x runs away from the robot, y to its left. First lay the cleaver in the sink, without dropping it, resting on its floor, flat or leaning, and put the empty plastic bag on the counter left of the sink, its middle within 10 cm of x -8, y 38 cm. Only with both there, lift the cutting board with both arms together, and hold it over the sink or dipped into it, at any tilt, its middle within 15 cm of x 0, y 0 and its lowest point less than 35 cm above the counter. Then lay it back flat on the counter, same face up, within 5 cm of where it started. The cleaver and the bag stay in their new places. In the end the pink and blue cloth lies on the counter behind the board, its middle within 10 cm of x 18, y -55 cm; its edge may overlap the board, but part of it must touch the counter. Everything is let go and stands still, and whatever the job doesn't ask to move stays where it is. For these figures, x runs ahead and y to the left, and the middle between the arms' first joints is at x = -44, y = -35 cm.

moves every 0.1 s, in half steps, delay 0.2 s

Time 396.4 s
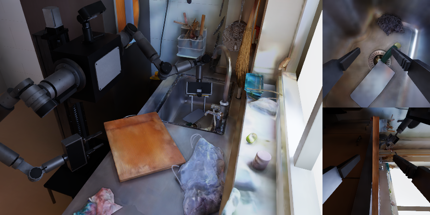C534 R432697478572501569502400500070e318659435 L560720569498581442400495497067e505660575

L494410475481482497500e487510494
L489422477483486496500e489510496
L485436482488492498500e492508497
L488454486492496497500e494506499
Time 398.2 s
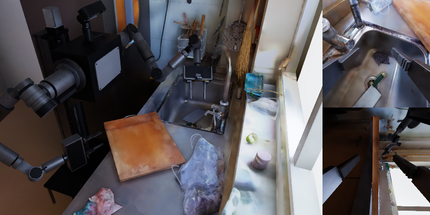C534 R432697478572501569502400500070e318659435 L551680539496571430400493498067e501661570

L439480442513522504500e498490486
L461488467508514503500e499494492
L484496488504506499500e499498496
hold
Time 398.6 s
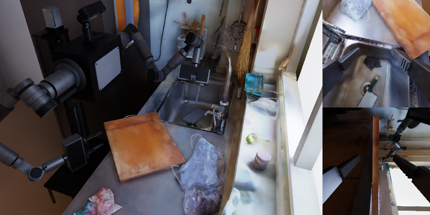C534 R432697478572501569502400500070e318659435 L537674524481577439402489516067e500659567

hold
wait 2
L503496492e502498500
L507490467e508490499
L511480436504500497500e514480496
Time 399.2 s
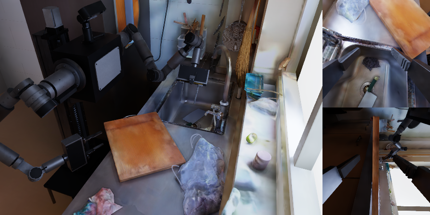C534 R432697478572501569502400500070e318659435 L536674523480578441402488517067e500658567

L509474410507500495500e519470495
L504476390507498495500e521462493
L498486379510496497500e523454491
L494498376514492498500e525446490
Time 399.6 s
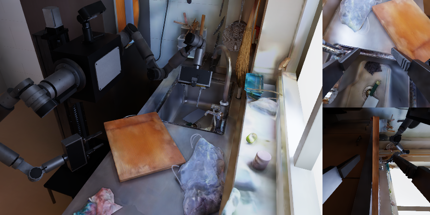C534 R432697478572501569502400500070e318659435 L538670507482580443402490516067e503654566

L493514384516484498500e523442491
L500532401518478495500e519444491
L513546421518472495500e517442491
L532552443515468494500e513444492
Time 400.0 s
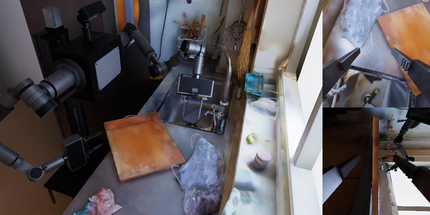C534 R432697478572501569502400500070e318659435 L536672482488586451401490506067e508643564

L549552462513466492500e509450493
L560544481509466491500e507456495
L562532493504468489500e506468497
L555520500503476492500e504476497
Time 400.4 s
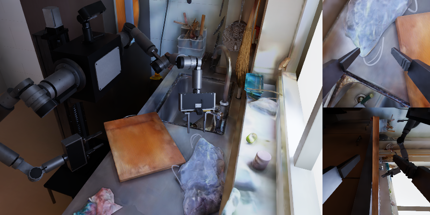C534 R432697478572501569502400500070e318659435 L544683471503591459402495480067e510631562

L535510503501486494500e500482498
L514502502e502494500
hold
hold
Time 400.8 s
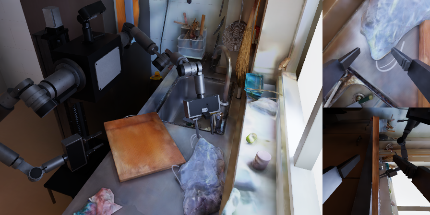C534 R432697478572501569502400500070e318659435 L554687471514592463406500465067e511627562

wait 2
L499524494e493498493
L502566486e486504486
L502574490e484506484
L499536494e491504491
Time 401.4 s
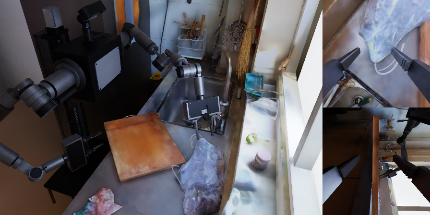C534 R432697478572501569502400500070e318659435 L554691470515591462406501465067e511627562

L500508498
hold
hold
hold
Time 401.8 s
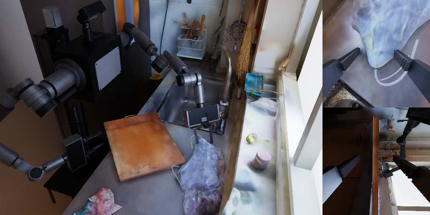C534 R432697478572501569502400500070e318659435 L554698469514592462406500465067e509628560

hold
L500498500500500500495
L500498500500500500495
L500500500500500500491
L500500500500500500491
L500500500500500500491
L500500500500500500491
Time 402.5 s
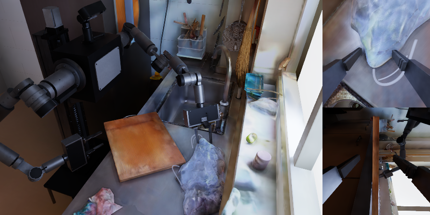C534 R432697478572501569502400500070e318659435 L554698469514592462406500465058e509628560

L500500500500500500491
L500500500500500500491
L500500500500500500491
L500500500500500500491
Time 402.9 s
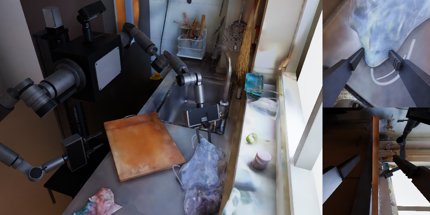C534 R432697478572501569502400500070e318659435 L554698469514592462406500465046e509628560

L500500500500500500491
L500500500500500500491
L500500500500500500491
L500500500500500500491
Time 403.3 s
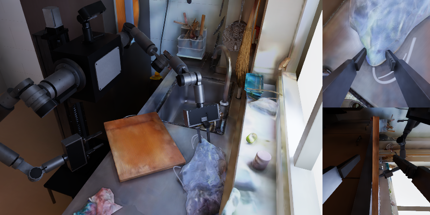C534 R432697478572501569502400500070e318659435 L554698469514591462406500465036e509628560

L500500500500500500491
L500500500500500500491
L500500500500500500495
L500500500500500500495
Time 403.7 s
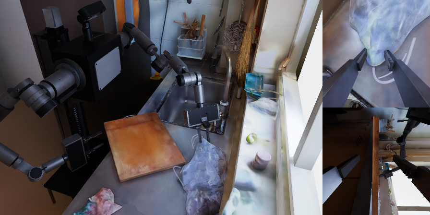C534 R432697478572501569502400500070e318659435 L554698469514591462406500465033e509628560

L500500500500500500495
L500500500500500500506
hold
hold
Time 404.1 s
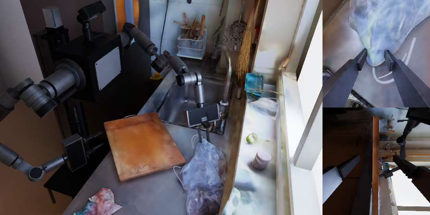C534 R432697478572501569502400500070e318659435 L554698469514591462406500465032e509628560

L500500500500500500490
hold
hold
hold
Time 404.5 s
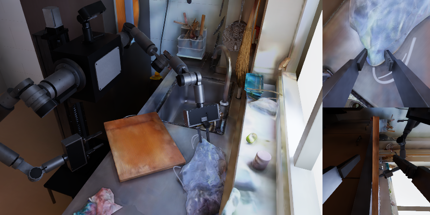C534 R432697478572501569502400500070e318659435 L554698469514591462406500465032e509628560

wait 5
L496498499e500500500
L485490496499502504490e502500502
L473478492497502508490e503502504
L460464490494502511490e505504507
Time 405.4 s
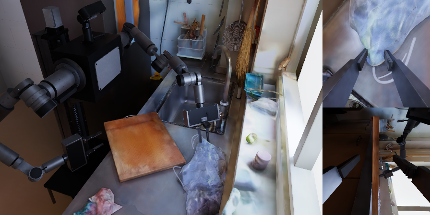C534 R432697478572501569502400500070e318659435 L553698469514592462406500465031e509628560

L450450489492502513490e510508513
L445440496492504517490e507504509
L441426499492504517490e507504509
L442414506492504515490e510506513
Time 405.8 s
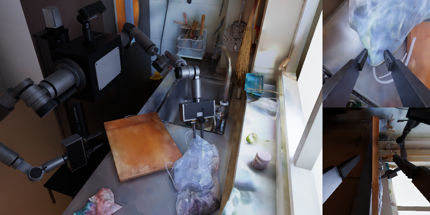C534 R432697478572501569502400500070e318659435 L544689466505591458406490468030e511629562

L444404518490506514490e513510516
L450396532488506512490e513512520
L458396547489504510490e513512520
L468398559489502508490e511510519
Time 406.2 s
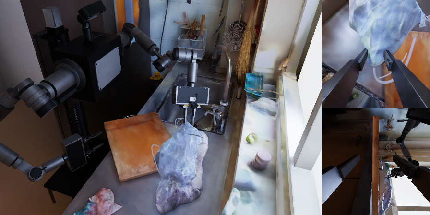C534 R432697478572501569502400500070e318659435 L531669469493587451407477472030e513631565

L476400570488502504490e511510519
L484408583490500501490e511510521
L491418592492498497490e511510521
L500430597491496495490e511512521
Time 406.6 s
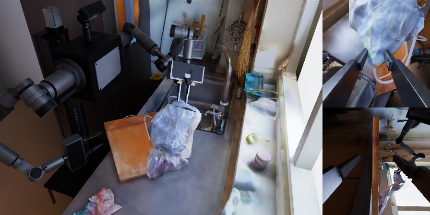C534 R432697478572501569502400500070e318659435 L524647482488582444408470476030e515634569

L506442598491492493490e509512521
L508456598491490491490e509512519
L512468595493488491490e507512517
L513476589493488491490e506510515
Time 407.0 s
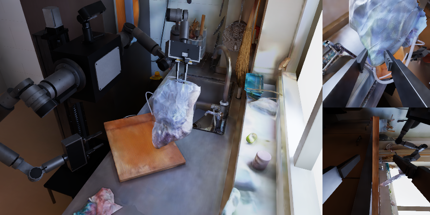C534 R432697478572501569502400500070e318659435 L524633502494579439408472474030e517635573

L514482581495488491490e506508513
L512490569497488490490e504506512
L510494555497490492490e503506510
L508498539497492496490e503506508
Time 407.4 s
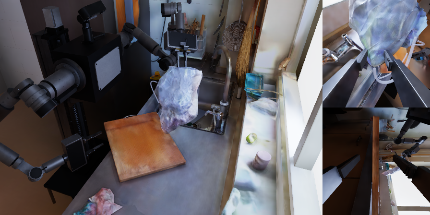C534 R432697478572501569502400500070e318659435 L527628521505576435408477467030e519637576

L505500523498494498490e501504504
L501500508e500502502
hold
hold
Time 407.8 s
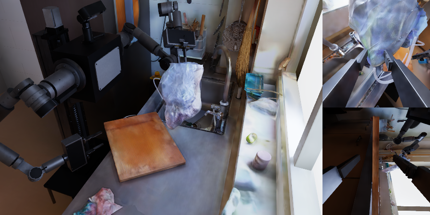C534 R432697478572501569502400500070e318659435 L528627528510574434410479463030e519638578

hold
hold
L503502506e503502506
L509510521501498504490e509510521
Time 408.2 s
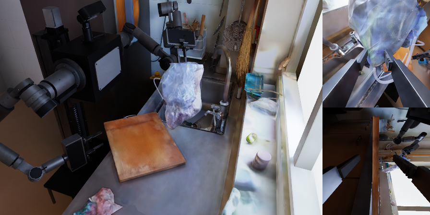C534 R432697478572501569502400500070e318659435 L528627528510574434410479462030e519638578

L518520542499496510490e514518540
L523526563498496514490e519526560
L526530581496494517490e522530578
L526532597496490517490e520532592
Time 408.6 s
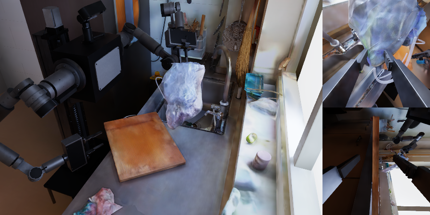C534 R432697478572501569502400500070e318659435 L531630534508574434412474461030e521641584

L523530612496488515490e515532605
L514526621496488513490e511530616
L505520629496488511490e502524625
L495514632495488509490e495518628
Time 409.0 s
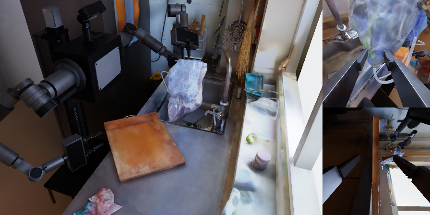C534 R432697478572501569502400500070e318659435 L536636556504573431418463456030e525647604

L485508630497488505490e486512625
L474502623500488500490e477502621
L466496612502490498490e473494615
L462494601503492495490e469490604
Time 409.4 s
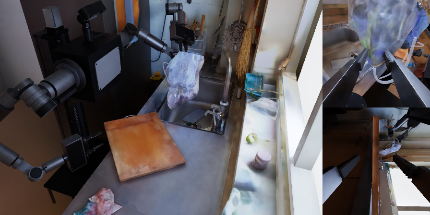C534 R432697478572501569502400500070e318659435 L534638583506571429424457451030e523651630

L460494587505492493490e467486592
L462492572507494493490e469484577
L466494556507496493490e473482561
L473496538505496495490e480488541
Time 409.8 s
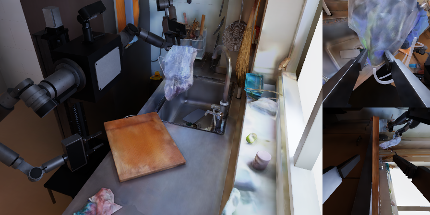C534 R432697478572501569502400500070e318659435 L526637603513572432426461445030e517649651

L485498522e487492524
L495498509e495496509
hold
hold
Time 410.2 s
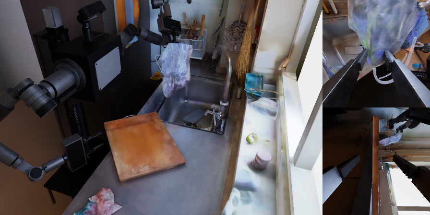C534 R432697478572501569502400500070e318659435 L521636610516574434426465442030e513647659

hold
hold
hold
L504500499500500498490e500502498
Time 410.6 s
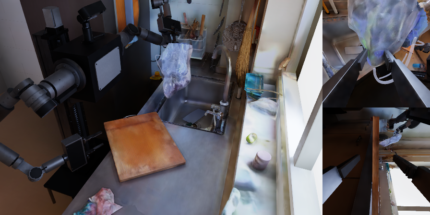C534 R432697478572501569502400500070e318659435 L521636610516574434426465442030e513647659

L514494498497498492490e501504494
L528488498492496485490e504510487
L542482500489494477490e505514481
L553476502486492472490e506518475
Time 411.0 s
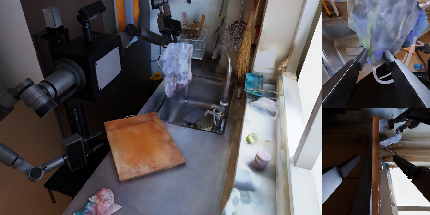C534 R432697478572501569502400500070e318659435 L523635610520572433425467442030e514647658

L562472507483488468490e507522469
L567470514481484466490e507524463
L569470526483480464490e508526460
L568474536483476464490e508524456
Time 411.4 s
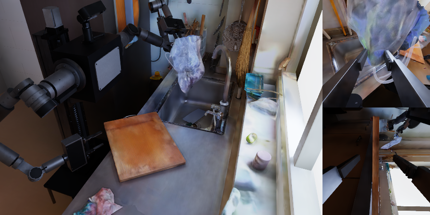C534 R432697478572501569502400500070e318659435 L535630611539558428423478440030e515651653

L564480547485472468490e507526452
L559490558486470472490e505524453
L552500567488468473490e505524449
L543516572491466479490e503522449
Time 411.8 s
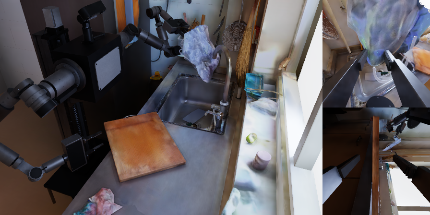C534 R432697478572501569502400500070e318659435 L549625620564536433431490428030e516656643

L533530572492464485490e501520449
L524542569493466491490e501518449
L515552562493468497490e499516454
L506558554494472503490e498514458
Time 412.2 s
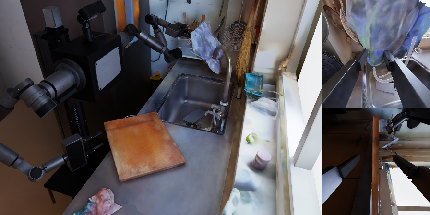C534 R432697478572501569502400500070e318659435 L557630635584522450450495414030e517661633

L499560545497476505490e498510462
L493558535499478506490e497508466
L492550525497484507490e498508472
L492538517497488505490e497506480
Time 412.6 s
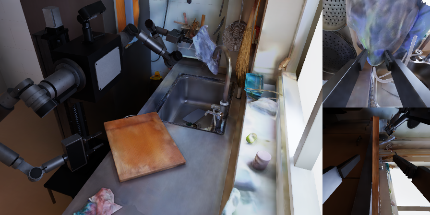C534 R432697478572501569502400500070e318659435 L558642646592521467468493406030e517663624

L495522509498494502490e498502488
L498508502e499500496
hold
hold
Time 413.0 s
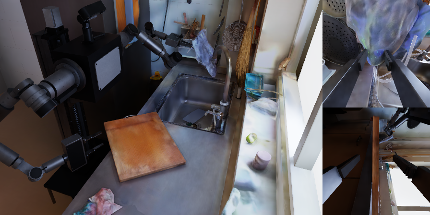C534 R432697478572501569502400500070e318659435 L557648650594523474475491404030e516664621

hold
hold
L500504502500498502490e500500498
L502510512501496504490e500500500
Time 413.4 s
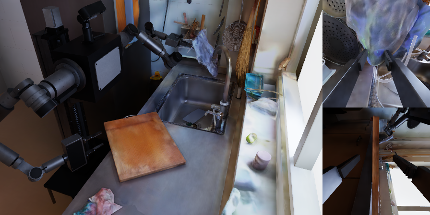C534 R432697478572501569502400500070e318659435 L557648650594523474475491404030e516664621

L503518522501494506490e501498504
L503528532501492510490e501498508
L500538540502492514490e501496510
L497546547505490518490e504494512
